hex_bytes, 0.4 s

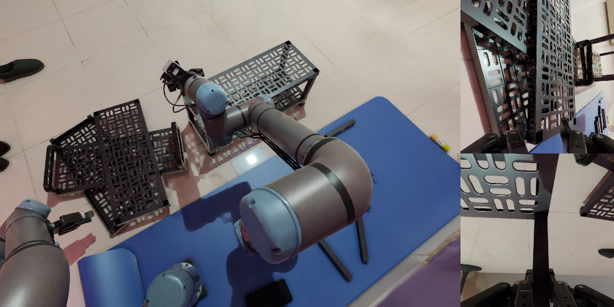R -184 666 595, -46 50 73, -85 -1 -53, 22. L -515 879 126, 68 59 44, 56 -80 22, 48. Camera 1003, 0 92 40, 100 0 0

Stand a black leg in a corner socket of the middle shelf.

810806802800800800FFD80080080080080080071D
